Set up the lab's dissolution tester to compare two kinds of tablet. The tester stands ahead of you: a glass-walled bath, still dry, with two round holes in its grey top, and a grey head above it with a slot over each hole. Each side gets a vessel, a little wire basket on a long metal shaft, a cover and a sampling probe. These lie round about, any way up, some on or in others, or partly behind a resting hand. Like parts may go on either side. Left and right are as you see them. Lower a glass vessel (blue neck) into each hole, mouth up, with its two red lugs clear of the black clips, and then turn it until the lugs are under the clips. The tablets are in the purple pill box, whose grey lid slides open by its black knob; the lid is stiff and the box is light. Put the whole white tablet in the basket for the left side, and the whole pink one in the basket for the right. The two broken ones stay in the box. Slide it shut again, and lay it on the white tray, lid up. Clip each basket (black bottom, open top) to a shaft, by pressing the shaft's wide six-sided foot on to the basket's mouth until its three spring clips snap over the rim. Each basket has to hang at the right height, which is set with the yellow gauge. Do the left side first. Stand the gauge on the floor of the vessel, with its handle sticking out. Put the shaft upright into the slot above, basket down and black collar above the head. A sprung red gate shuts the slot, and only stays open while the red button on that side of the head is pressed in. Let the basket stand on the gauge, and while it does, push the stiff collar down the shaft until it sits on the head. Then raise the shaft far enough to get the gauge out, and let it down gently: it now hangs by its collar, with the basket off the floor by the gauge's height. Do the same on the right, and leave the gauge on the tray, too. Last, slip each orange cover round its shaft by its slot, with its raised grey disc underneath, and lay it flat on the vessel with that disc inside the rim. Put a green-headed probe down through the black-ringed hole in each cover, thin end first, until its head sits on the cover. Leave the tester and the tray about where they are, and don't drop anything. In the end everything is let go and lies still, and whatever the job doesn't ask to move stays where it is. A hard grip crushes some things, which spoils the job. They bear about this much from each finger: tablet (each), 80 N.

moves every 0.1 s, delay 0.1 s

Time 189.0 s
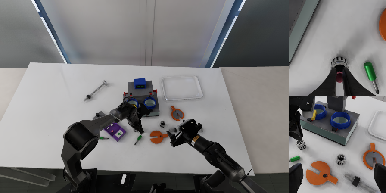C556 R540692337457559568584499554093 L492727354514598511555501417011

L500502499
hold
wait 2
L500503499
L500506499
L500508499
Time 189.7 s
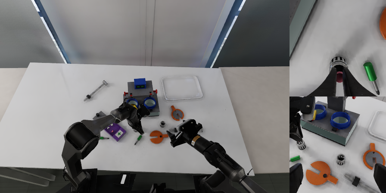C556 R540692337457559568584499554093 L492728354514598510555501416011

L500507499
L500504499
hold
hold
hold
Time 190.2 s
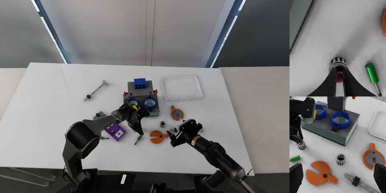C556 R540692337457559568584499554093 L492730353514599510555501416011

hold
hold
L500500500500500500514
L500500500500500500511
L500500500500500500507
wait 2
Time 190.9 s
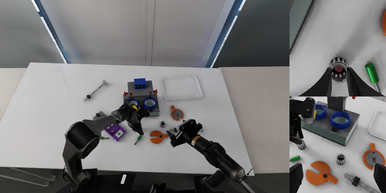C556 R540692337457559568584499554093 L492730353514598511555501416022

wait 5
L496488500
L492476500500499499500
L478477497500497497500
L466483495501494496500
L460491493501493495500
L459497494502492494500
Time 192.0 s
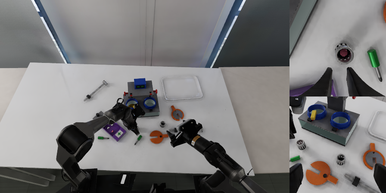C556 R540692337457559568584499554093 L485725352515598511557500418022

L459499496504491494500
L459500498505490493500
L470499499504492495500
L472499507506492495500
L472498513507491495500
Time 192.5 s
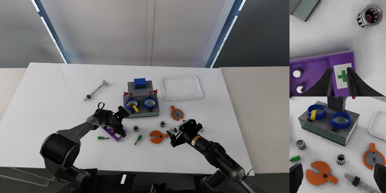C556 R540692337457559568584499554093 L468727349519597515566499425022

L471499515507491495500
L475499514506492496500
L481498511505493497500
L487499511505495498500
L491501511504496498500
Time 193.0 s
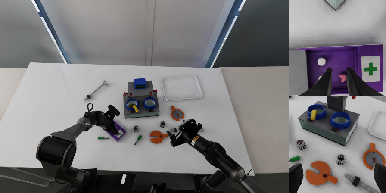C556 R540692337457559568584499554093 L458728354521595523573500432022

L494502511503497498500
L495504510502497499500
L496505509501497499500
L496505509501497499500
L495504509501497499500
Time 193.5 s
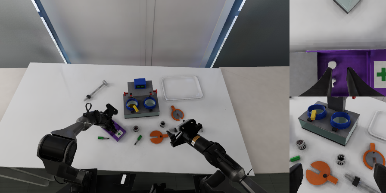C556 R540692337457559568584499554093 L456730357521594527575502434022

L496502508501497499500
L498500506
L499499505
L499499504
L499498504
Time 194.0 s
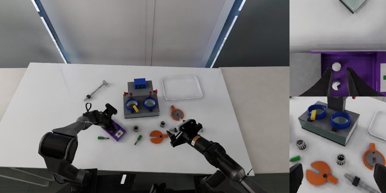C556 R540692337457559568584499554093 L455731358521594528576502435022

L499498504
L500498503
L500499503
L500499503
L500499502
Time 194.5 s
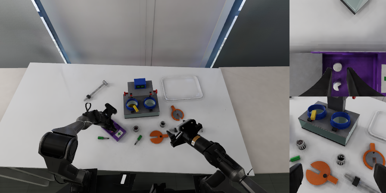C556 R540692337457559568584499554093 L455731359521594528577502436022

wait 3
L501503502
L503506503499501500500
L503508503
L503508502
L503507501
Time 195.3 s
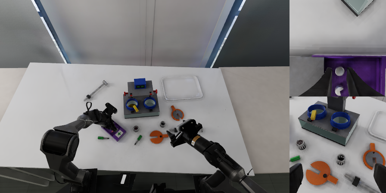C556 R540692337457559568584499554093 L455733360522594527577501436022

L504506501
L503506501
L504507500
L503504500
L503502499
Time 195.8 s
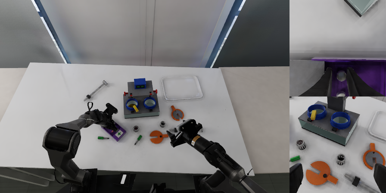C556 R540692337457559568584499554093 L455735361521594528577501437022

L502501498
L502501498
L502502498
L502502498
L502502498
L501501498
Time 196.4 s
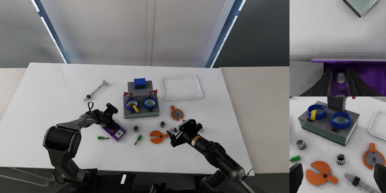C556 R540692337457559568584499554093 L456735361522594528577501436022

L501501499499501501495
L500501499499501501495
L500501499499501500490
L500500500500500500491
L500500500500501500493
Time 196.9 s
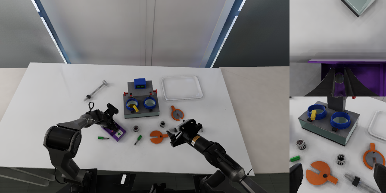C556 R540692337457559568584499554093 L456736361522594527577501436013

L500500499500500500495
L500499500500500500495
L500500500500500500495
L499489500500500500505
L499479500
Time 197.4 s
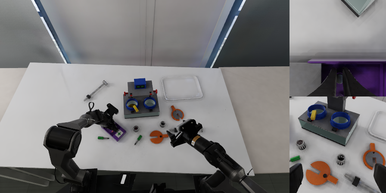C556 R540692337457559568584499554093 L456736361521594527576501436011

L499480500
L499487500
L499494500
L499495501
L499495501
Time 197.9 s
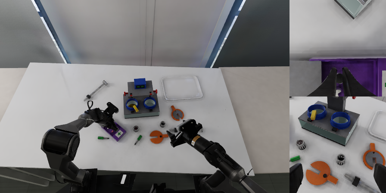C556 R540692337457559568584499554093 L456732360522594526575501434011

L499495501
L499496501
L499498501
hold
hold
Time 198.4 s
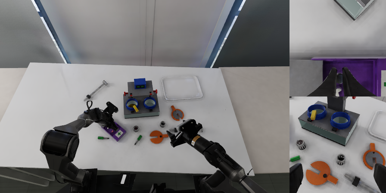C556 R540692337457559568584499554093 L456731361522594527576501435011

hold
R515499505501505501500 L506489495500501500500
R529497509503511502500 L512478489500502499500
R534497510503514502500 L523475484499504499500
R532497508503514502500 L533478481498507499500
R530497507503513502500 L536482480498507500500
R521499505502509501500 L539484488499507500500
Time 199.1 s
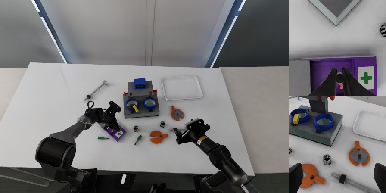C556 R551691339466555576591500542093 L463722356524594526573500432011

R511499503501505500500 L541486495499507500500
R503499502 L542487499499507500500
R502499501 L543491503499506500500
L543496504498505501500
L542499506498505501500
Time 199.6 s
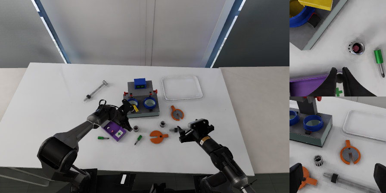C556 R555691340470555578593500536093 L480715355527593524567500425011

L543501507498505501500
L543503507498504501500
L543504507499504501500
L544506506499504502500
L544508505499504502500
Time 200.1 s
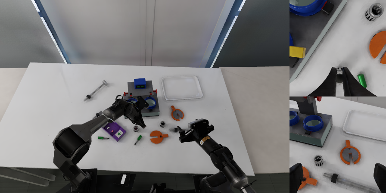C556 R555691340470554578593500535093 L498713359528593522562500422011

L544510504499504501500
L544512503499504501500
L544514502499504501500
L543515502499504501500
L540516500500503501500
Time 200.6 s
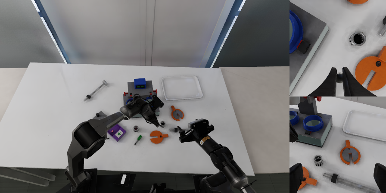C556 R555691340470554579593499536093 L516716361529594521558500419011

L534517499
L529516497500502501500
L523515497
L519513497
L512510498
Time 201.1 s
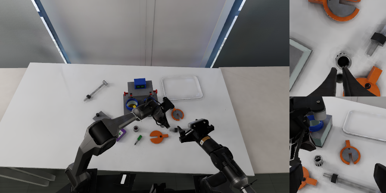C556 R555691340470554579593499536093 L529720361529593520556501417011

L508512498499502501500
L505513497
L505515497
L506515497
L506515498
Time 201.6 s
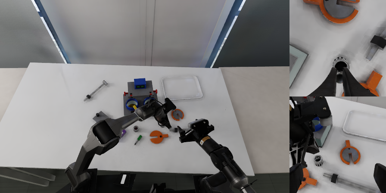C556 R555691340470554579593499536093 L530723361528594519556500417011

L507515498
L506512498
L506510498
L504508498
L504508498
